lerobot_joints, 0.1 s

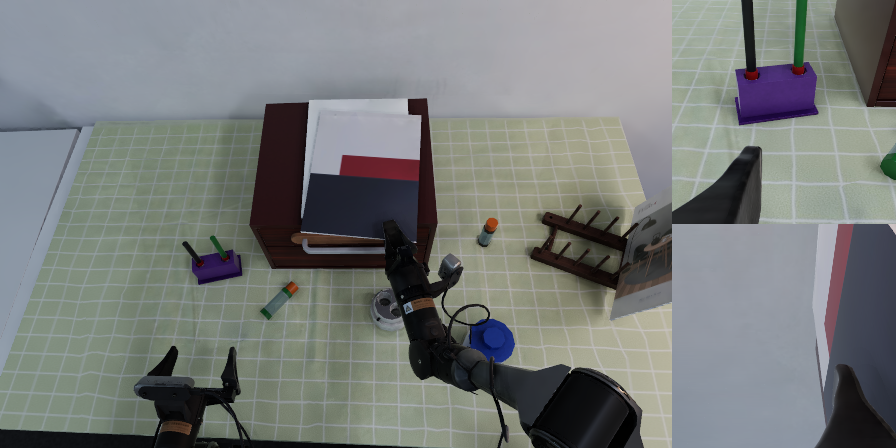R joints 51 100 -44 39 -62 65, 380 -24 219, 95 32 0, 1 -1 -100, 36. L joints 3 0 -1 -6 24 3, 169 300 146, 95 3 -30, 3 -100 0, 100. Camera 3 -11 945, 47 10 -88, 7 -99 -8
{"right_j1.pos": 50.6, "right_j2.pos": 99.8, "right_j3.pos": -44.1, "right_j4.pos": 38.5, "right_j5.pos": -61.5, "right_j6.pos": 65.1, "right_grip.pos": 37, "left_j1.pos": 3.0, "left_j2.pos": -0.4, "left_j3.pos": -0.8, "left_j4.pos": -5.9, "left_j5.pos": 24.2, "left_j6.pos": 3.5, "left_grip.pos": 100}

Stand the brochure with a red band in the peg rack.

{"right_j1.pos": 50.0, "right_j2.pos": 99.9, "right_j3.pos": -44.4, "right_j4.pos": 37.6, "right_j5.pos": -60.7, "right_j6.pos": 66.0, "right_grip.pos": 0, "left_j1.pos": 3.0, "left_j2.pos": -0.4, "left_j3.pos": -0.8, "left_j4.pos": -5.9, "left_j5.pos": 24.2, "left_j6.pos": 3.5, "left_grip.pos": 100}
